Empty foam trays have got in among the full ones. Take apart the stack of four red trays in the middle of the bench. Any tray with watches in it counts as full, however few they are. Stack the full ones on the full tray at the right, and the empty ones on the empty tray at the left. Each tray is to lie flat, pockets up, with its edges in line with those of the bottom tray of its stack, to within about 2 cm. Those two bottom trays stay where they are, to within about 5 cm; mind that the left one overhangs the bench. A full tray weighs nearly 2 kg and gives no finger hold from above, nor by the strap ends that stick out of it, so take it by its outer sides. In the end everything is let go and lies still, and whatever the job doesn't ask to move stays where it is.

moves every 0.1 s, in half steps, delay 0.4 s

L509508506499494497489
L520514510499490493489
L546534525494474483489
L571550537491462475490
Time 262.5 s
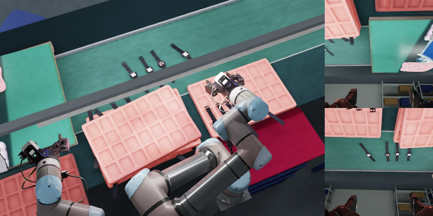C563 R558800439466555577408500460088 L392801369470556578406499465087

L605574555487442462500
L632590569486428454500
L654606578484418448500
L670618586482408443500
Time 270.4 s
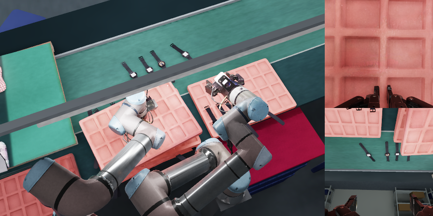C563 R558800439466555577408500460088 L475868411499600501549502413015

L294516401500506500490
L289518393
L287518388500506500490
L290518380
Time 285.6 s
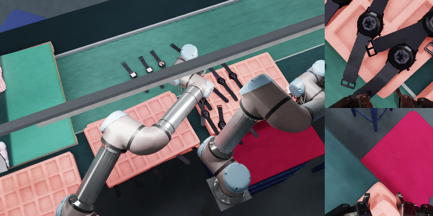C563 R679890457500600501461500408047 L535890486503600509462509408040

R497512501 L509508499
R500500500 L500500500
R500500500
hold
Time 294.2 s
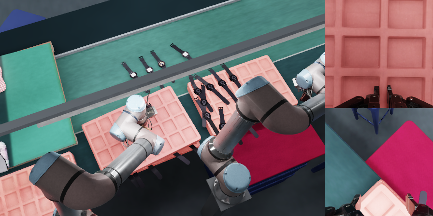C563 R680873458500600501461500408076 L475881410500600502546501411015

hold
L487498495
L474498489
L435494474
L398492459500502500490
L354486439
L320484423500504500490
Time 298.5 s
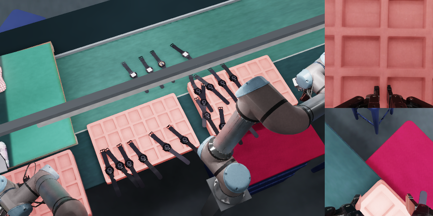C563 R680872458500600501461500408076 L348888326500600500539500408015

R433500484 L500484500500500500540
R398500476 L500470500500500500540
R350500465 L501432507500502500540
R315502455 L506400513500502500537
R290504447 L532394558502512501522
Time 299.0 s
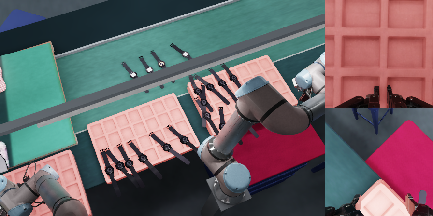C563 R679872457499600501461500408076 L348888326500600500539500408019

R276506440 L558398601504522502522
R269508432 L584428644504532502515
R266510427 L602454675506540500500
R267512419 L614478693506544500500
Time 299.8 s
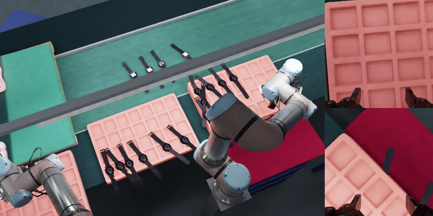C563 R632873445500600501461500408076 L358872345500600501525501403076

R281528390 L624524710506546500500
R284530382 L624530710507546499500
R288534378 L624534710507546499500
R291536372 L625538708507546499500
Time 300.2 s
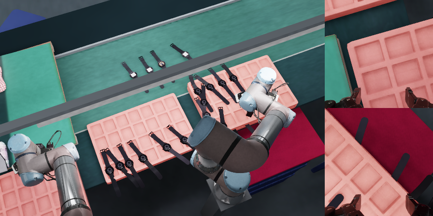C563 R608874436500600500462500408076 L371872367500600504508504400076

R294538369 L625542708506546500500
R311536376 L615542691504544500500
R327534383 L606542675504540500500
R365526407 L584534638504532500500
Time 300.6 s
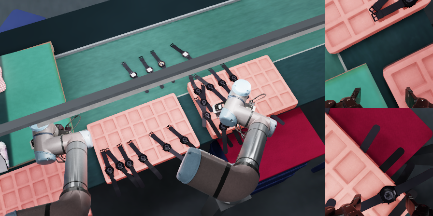C563 R578878421500600500462500408076 L387876395502600507487507401076

R398520426 L565526606503524499500
R435514452 L543518569503514499500
R462508472 L527510541502508501500
R480504485 L514506523
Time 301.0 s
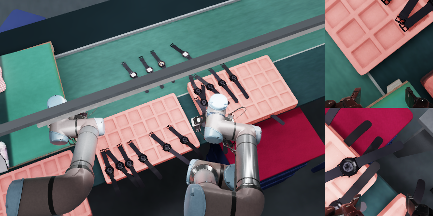C563 R558882408500600500462500408076 L398880415503600508471509405076

R490502492 L508504512
R495502496 L504502506
L503502503
hold
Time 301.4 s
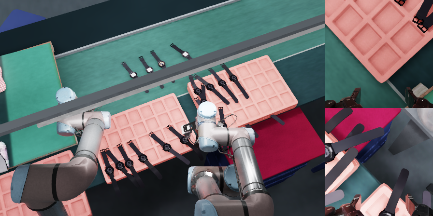C563 R548884401500600500462500408076 L405883425504600509464510407076

hold
hold
hold
hold
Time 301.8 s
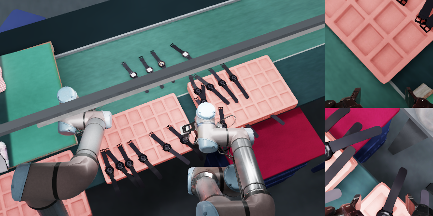C563 R547884401500600500462500408076 L405883426503600509463510407076

R500512500 L498512499
R501524498 L499524497
R502558496 L499558497
R502588494 L500590496
R502600494 L499602497
R502602496 L499606497
R502586496 L499588497
R501568498 L500572496
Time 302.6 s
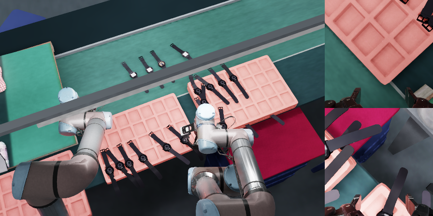C563 R547888401500600500462500408076 L405887426503600509463510408076

R501546498 L500548496
R501528498 L500530496
R500514500 L499518497
R500506500 L499510497
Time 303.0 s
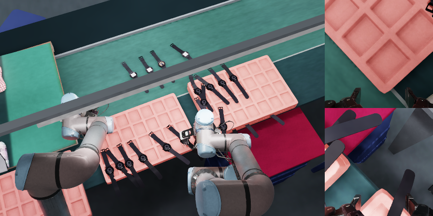C563 R548900400500600500462500408076 L405899426503600509463510408076

L499506497
hold
hold
hold
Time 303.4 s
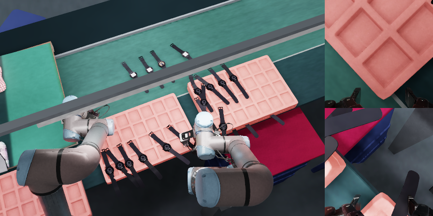C563 R548903400500600500462500408076 L405902426503600509463510407076

hold
hold
hold
L499496502
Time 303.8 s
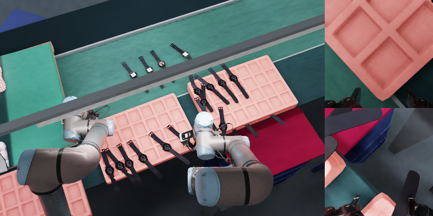C563 R548903400500600500462500408076 L405903425503600509463510407076

L499496502
L499496502
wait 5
R500500500501498498460 L500502500500500500460
R500500500501498498460 L500502500500500500460
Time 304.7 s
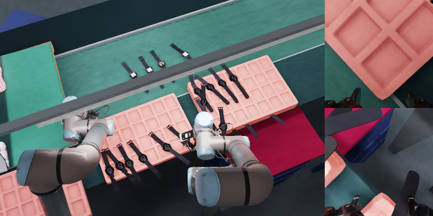C563 R548903400500600500462500408076 L405903426503600509463510407076

R502502501501498498460 L500502500500500500460
hold
R502502501500500500460 L500502500500500500460
R499502497499500502460 L501502498500500500460
R500496494499500502460 L503504497498500499460
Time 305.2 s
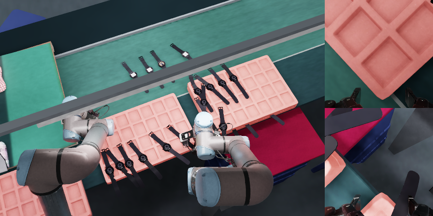C563 R547903400500600500462500407071 L405903426503600509463510407070

R500498496499500502460 L503504497498500499460
R500490496499500502460 L503496497498500499460
R499484497499502502460 L503488497
R498464499 L503468497
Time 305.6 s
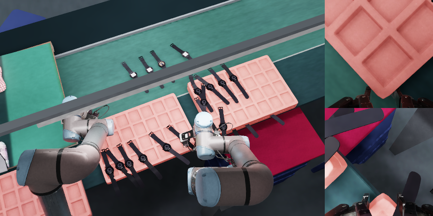C563 R548903400501600500463501407049 L405902426503599510463510407041

R499446502 L503448499
R498420504 L503420503
R497402503 L503400503
R497398501 L503396503
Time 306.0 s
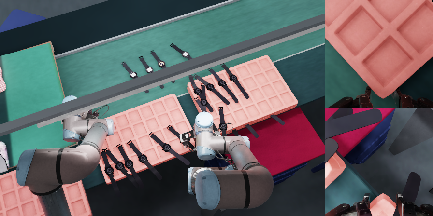C563 R548902399501600500463500407047 L405902426503600509463509407041

R497400501 L503396503
R498418499 L504416502
R497436501 L504432502
R497458501 L504454502
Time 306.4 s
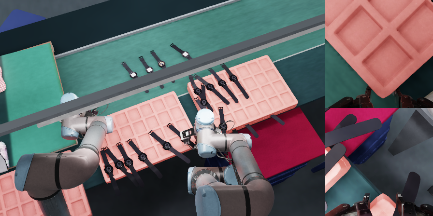C563 R548893400501600500462500407047 L405893425503600508464509407040

R497474501 L504470502
R497484501 L503482503
R497492501 L503488503
R497494501 L505492504
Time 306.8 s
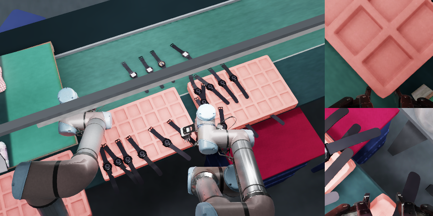C563 R548884400501600500462500407047 L405885425503600508464509407040

R497496501 L503492503
R497496501 L503494503
R497498501 L503494503
R497498501 L503494503
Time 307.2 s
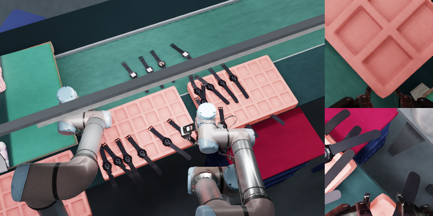C563 R548882399501600500462500407047 L405883425503600508464509407040

R497498503 L503494503
R497498503 L503494503
R497498503 L503494503
R497498503 L503494503
R497498501 L504494502
R497498501 L504494502
R509496506 L516494509
R521496513 L527494513
R554496526 L562494529
R584496538 L590492543
R626496557 L632494562
R657496570 L666494576
R683494581 L692494586
R700494587 L708492593
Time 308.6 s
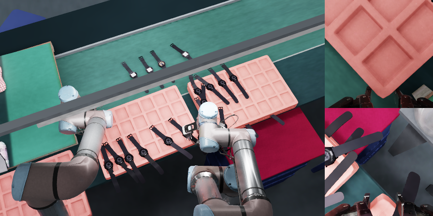C563 R551882401500600500462500407046 L407882427503600509464509407040

R710494589 L716492596501502498490
R714494591 L721492598
R717494592 L723492599
R717496592 L725492600
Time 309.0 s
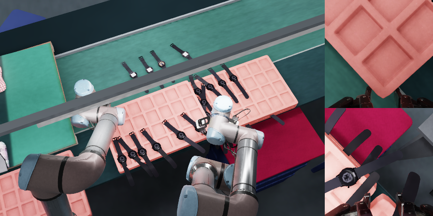C563 R571881410500600500462500408046 L428882436503600509464509407040

R717496592 L726492598
R717496592 L724494597
R717496592 L724494597
R717498592 L724494597
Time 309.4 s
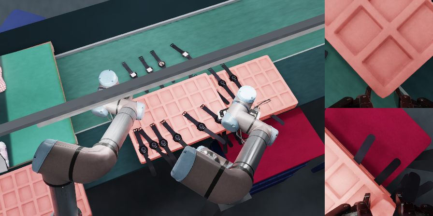C563 R597880422500600500462500408046 L453881448503600509463509407040

R717498592 L724492597
R719498593 L724492597
R719498593 L724492597
R719496593 L724492597502502501490
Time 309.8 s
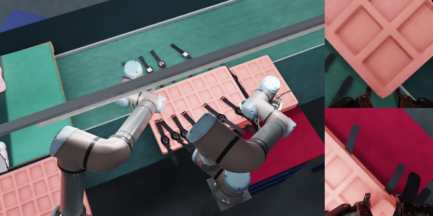C563 R623880433500600500462500408045 L479881460503600508463509408040

R714498591 L720494596
R708500589 L717496592500502500463
R676518576 L685512577501502498463
R645534563 L656528563501502498464
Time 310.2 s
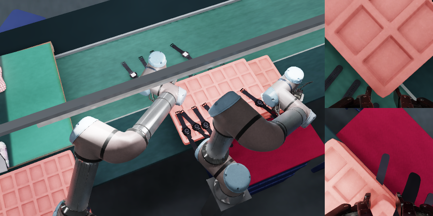C563 R649879444500600500462500408044 L505881472503600508463509408038

R598542542 L606538541
R559546526 L567540525
R531542515 L540536512
R514536508 L524532505
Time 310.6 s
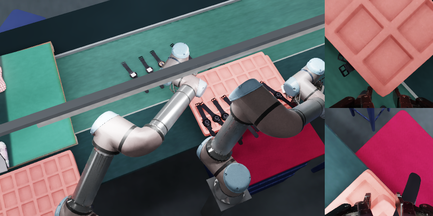C563 R673880454500600500462500408044 L529882483503600509462509408037

R507524503 L516520502
R504516502 L513510501
R500508500 L511508500
R500500500500500500460 L500500500
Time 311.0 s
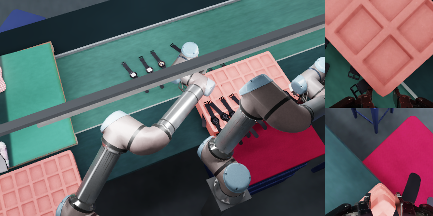C563 R680886457500600500462500407044 L536887486503600508462509408037

R500500500500500500460
R500500500500500500460 L498498499
L498496499
L497484497
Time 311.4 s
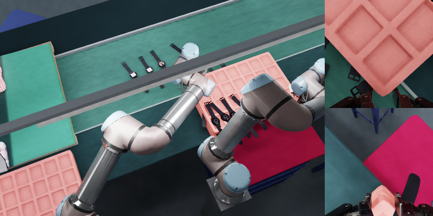C563 R681887458500600500462500407042 L536887486503600509462509408036

L497484497500500500466
L500484496500500500468
L501486498500500500469
L503488499500500500471
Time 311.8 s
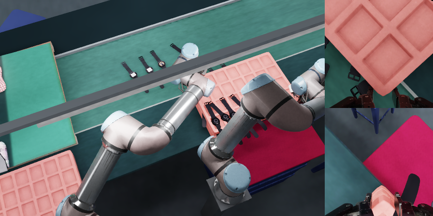C563 R681888458500600500462500407040 L536888486504600509462510408033

L503488499500500500471
L504488500500500500472
L504488502
L506490502
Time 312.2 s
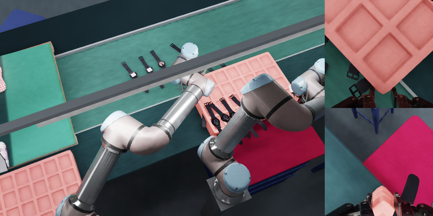C563 R681888458501600500462500407039 L535887486503600508462509408029

L506492502
L506494500
L504494500
L504494500
